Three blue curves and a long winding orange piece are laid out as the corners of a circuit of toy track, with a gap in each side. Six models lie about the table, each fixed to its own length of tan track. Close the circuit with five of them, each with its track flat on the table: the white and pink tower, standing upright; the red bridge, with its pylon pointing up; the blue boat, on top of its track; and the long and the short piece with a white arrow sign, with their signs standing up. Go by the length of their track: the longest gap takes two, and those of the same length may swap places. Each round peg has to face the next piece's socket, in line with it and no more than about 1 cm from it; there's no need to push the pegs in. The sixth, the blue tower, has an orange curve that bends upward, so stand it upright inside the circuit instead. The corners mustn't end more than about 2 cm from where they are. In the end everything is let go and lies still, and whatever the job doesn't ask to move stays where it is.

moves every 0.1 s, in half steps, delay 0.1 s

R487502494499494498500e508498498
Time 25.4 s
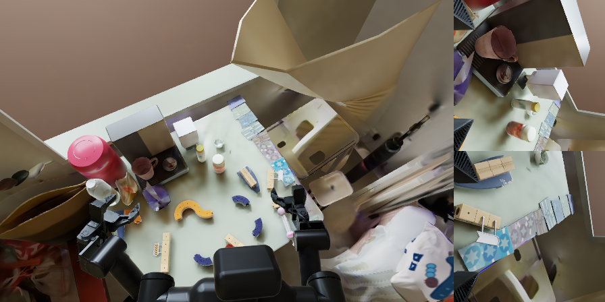C565 R565818357487560579599502515103e579774222 L397781330528557577594500465103e437776229

R448508475497482495500e532494491
R399520439493464488500e559484481
R361542392488448484500e582474474
R346564338482438485500e595462472
R354582285473436486500e600452473
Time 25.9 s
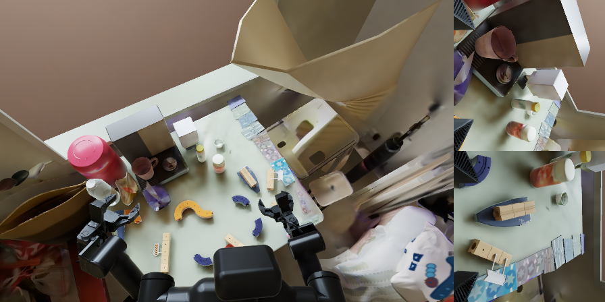C565 R544823342471566570590495542103e589771219 L397781330528557577594500465103e437776229

R381584252467438487500e596446478
R417572250466444490500e584446485
R451550285473458493500e566452489
R476528358482474497500e540468493
R491512438492490498500e515486498
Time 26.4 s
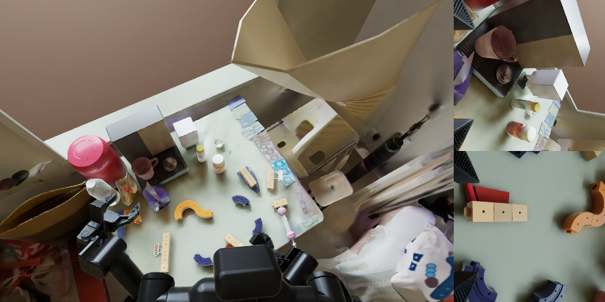C565 R521840287453582533562504578103e609760215 L397781330528557577594500465103e437776229

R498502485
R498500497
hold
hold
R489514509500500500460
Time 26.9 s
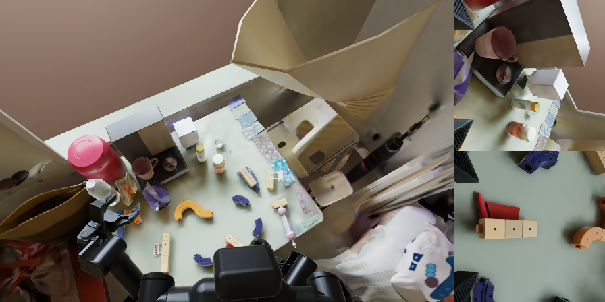C565 R520841283453583531560505580103e611759215 L397781330528557577594500465103e437776229

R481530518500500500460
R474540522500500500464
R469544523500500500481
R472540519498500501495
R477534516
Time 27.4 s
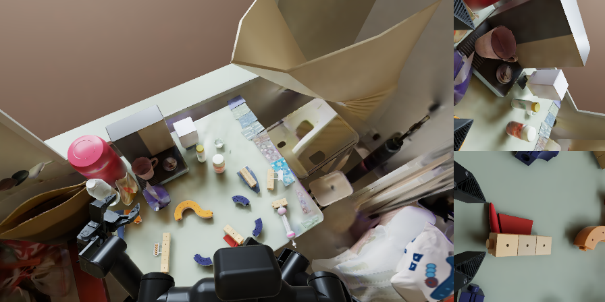C565 R515850287453583530560505580063e605764218 L397781330528557577594500465103e437776229

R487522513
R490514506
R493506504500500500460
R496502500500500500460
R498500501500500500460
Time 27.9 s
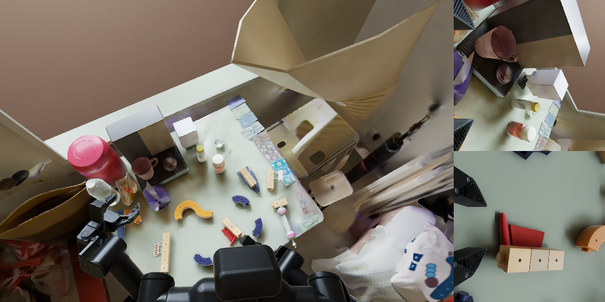C565 R513854289453583530560505579035e602766221 L397781330528557577594500465103e437776229

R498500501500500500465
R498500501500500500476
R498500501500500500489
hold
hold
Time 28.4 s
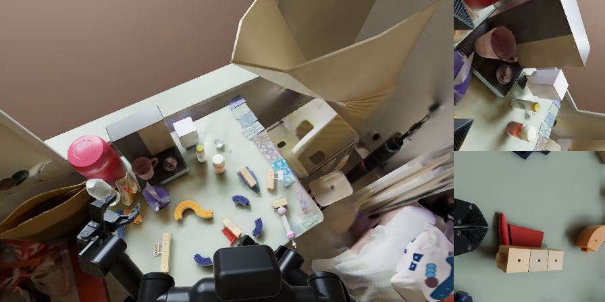C565 R513854289453583530560505579000e602766221 L397781330528557577594500465103e437776229

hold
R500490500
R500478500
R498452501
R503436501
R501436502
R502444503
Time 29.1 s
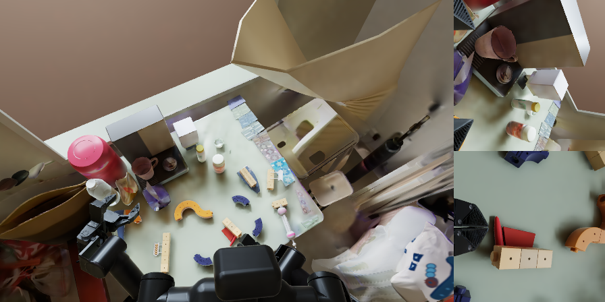C565 R512842289453583529560506580000e603766220 L397781330528557577594500465103e437776229

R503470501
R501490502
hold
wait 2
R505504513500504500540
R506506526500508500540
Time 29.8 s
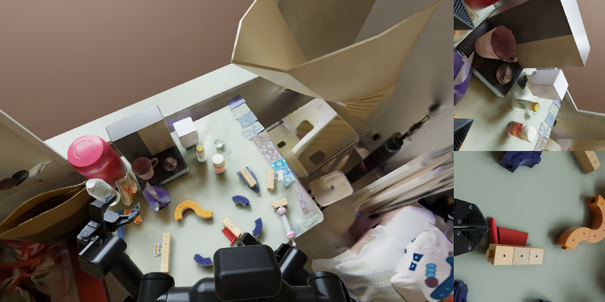C565 R512839289453583530561505579003e603766220 L397781330528557577594500465103e437776229

R507508543500512500540
R506510553500514500536
R505514555502514499524
R501516553500512500514
R488530542500506500505
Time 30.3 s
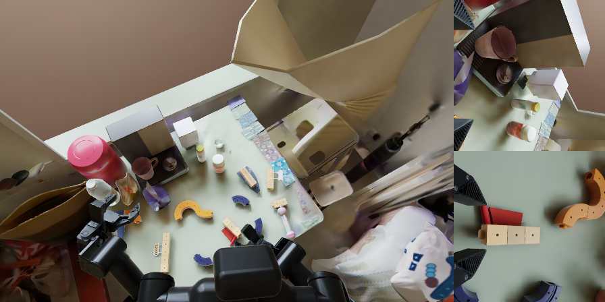C565 R514842299457584534568505573059e597769222 L397781330528557577594500465103e437776229

R478544534
R474546522
R475544520
R481528516
R486518508
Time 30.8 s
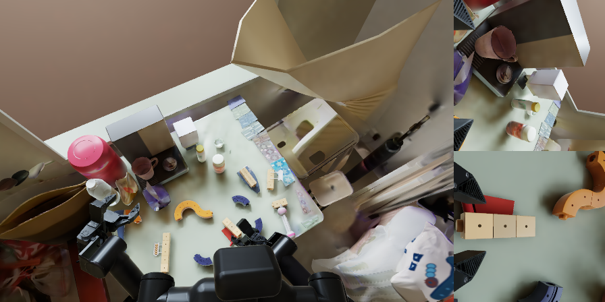C565 R510852306458584535570505571061e591772227 L397781330528557577594500465103e437776229

R491506505501500502460
R497500502500500500460
R498498501500500500460
R497498502501500502466
R497498502501500502468
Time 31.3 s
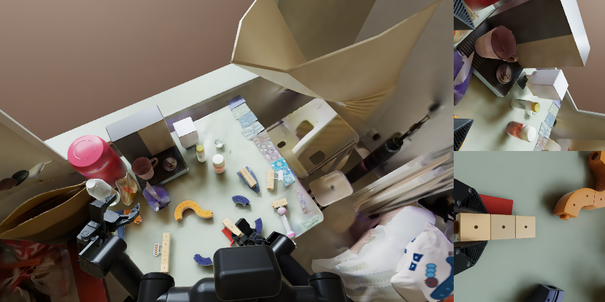C565 R509854307458584535570505571033e590773228 L397781330528557577594500465103e437776229

R500500500500500500468
R500500500500500500468
R498490501
R500478500
R501454502
R501436502
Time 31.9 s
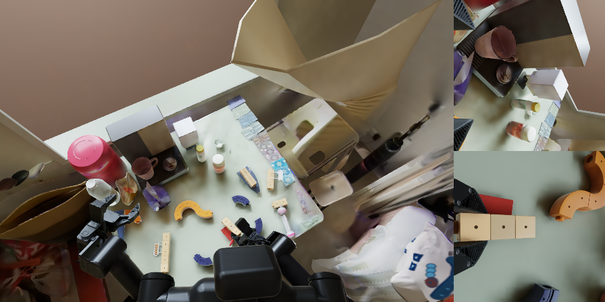C565 R508851307458584535570506571033e590773228 L397781330528557577594500465103e437776229

R500434504
R500444504
R499470503
R499488503
hold
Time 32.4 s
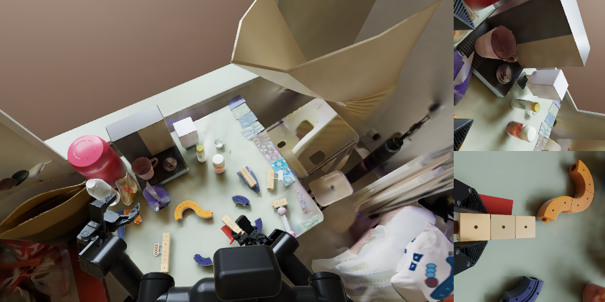C565 R508839307458584535570505571033e590773228 L397781330528557577594500465103e437776229

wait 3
R497498499497500502490e499500503
R487494494490498511490e501500509
R473482493481494523490e504500519
R466468494475490533490e507500528
R465444500473488541490e510498533
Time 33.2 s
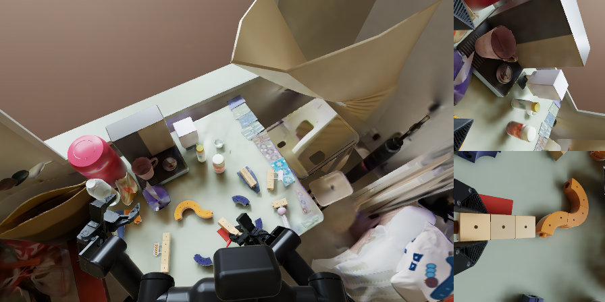C565 R502835303442579521563527573033e591772231 L397781330528557577594500465103e437776229

R464418503472488547490e512496537
R471390510473488553490e515494540
R479366515475488556490e516494539
R493354520480488556490e514492538
R503352521487488552490e513492534
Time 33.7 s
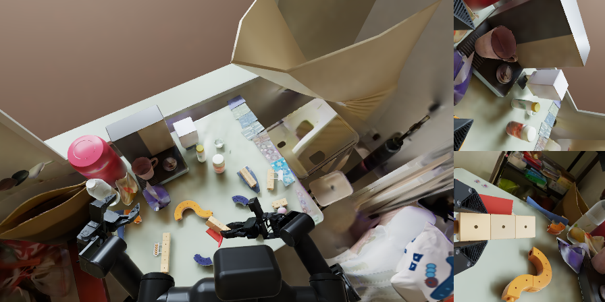C565 R492804301409541493526570566033e594771240 L397781330528557577594500465103e437776229

R515366521490490546490e510492529
R519394517493492535490e509494523
R515438514498496520490e506496515
R507476508500498507490e503498505
R502496503
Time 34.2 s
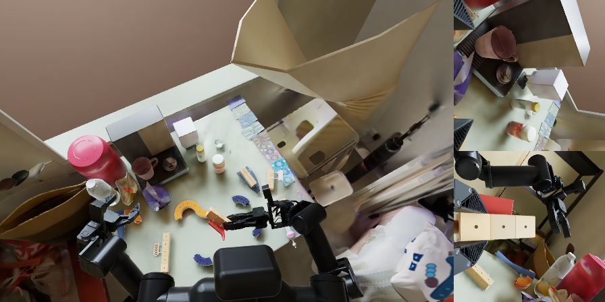C565 R495781303402515485502578563033e596770244 L397781330528557577594500465103e437776229

hold
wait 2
L510486508501506506500e491498501
L535450528509526523500e468492501
L577408547518552545500e438482502
L626386548523574563500e411470504
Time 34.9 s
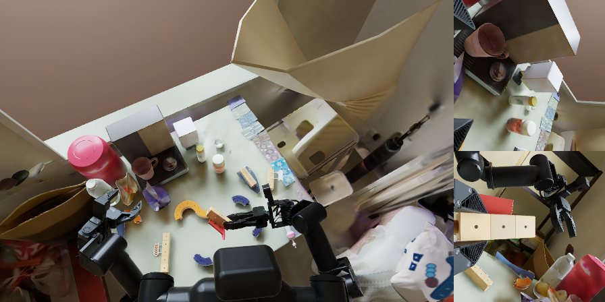C565 R495781303402515485502578563033e596770245 L403774333532557576588513453103e432774230

L677392528525594574500e395458507
L712422486523606577500e387444509
L727464435518612573500e388432511
L714506387513614565500e397424510
L676538354508608556500e408422510
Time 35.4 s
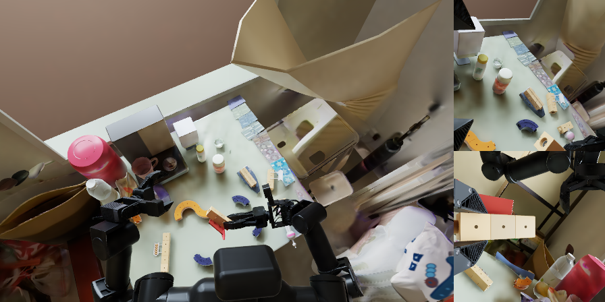C565 R495781303402515485502578563033e596770245 L453754330552569550498559419103e408762232

L627550346500592544500e427428511
L580546364495570531500e448442510
L539530412497542518500e469462507
L513514462498516508500e487484501
L504504491
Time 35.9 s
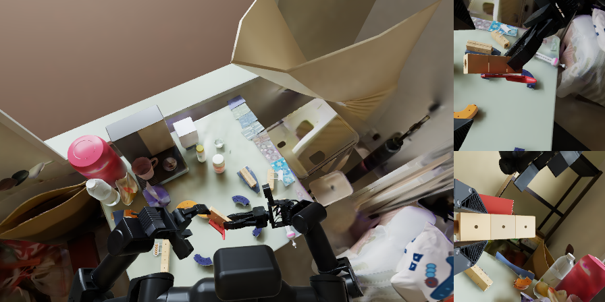C565 R495781303402515485502578563033e596770245 L477762300551584517436550442103e393749234

hold
hold
hold
hold
L505510501500500500460
